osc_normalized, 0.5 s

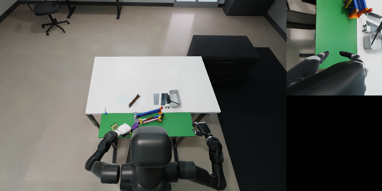R 314 -376 171, 38 42 -82, 91 -2 41, 23, tips 2 91 166, 2 134 185, -10 96 122, -27 101 119, -48 106 117. L 331 123 56, -5 -34 -94, 74 -65 20, 13, tips -4 107 162, -3 142 170, 7 110 114, 24 113 115, 42 111 114. Camera -88 40 1249, 56 -3 -83, -4 -100 1

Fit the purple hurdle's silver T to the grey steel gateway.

[0.000, 0.000, 0.000, 0.000, 0.000, 0.000, 0.41, 0.000, 0.000, 0.000, 0.000, 0.000, 0.000, 0.000, 0.000, 0.000, 0.000, 0.000, 0.000, 0.000, 0.000, 0.000, 0.024, 0.016, 0.040, -0.224, 0.270, -0.002, 1.00, 0.000, 0.000, 0.000, 0.000, 0.000, 0.000, 0.000, 0.000, 0.000, 0.000, 0.000, 0.000, 0.000, 0.000, 0.000]
